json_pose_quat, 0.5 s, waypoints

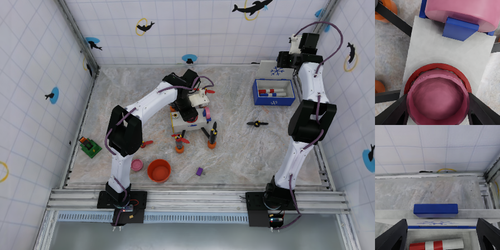R 582 -408 224, 76 -2 -65, -3 -100 -1, 65. L 349 26 120, 10 -22 -97, -91 -40 0, 53. Camera -172 14 950, 49 2 -87, 1 -100 -2
{"right": {"position": [0.582, -0.408, 0.224], "rotation": [0.002, 0.908, -0.016, 0.418], "gripper": 0.065}, "left": {"position": [0.349, 0.026, 0.120], "rotation": [0.068, 0.832, -0.541, 0.102], "gripper": 0.053}}

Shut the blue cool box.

{"right": {"position": [0.600, -0.405, 0.209], "rotation": [0.005, 0.908, -0.018, 0.419], "gripper": 0.066}, "left": {"position": [0.348, 0.026, 0.120], "rotation": [0.068, 0.832, -0.542, 0.102], "gripper": 0.013}}
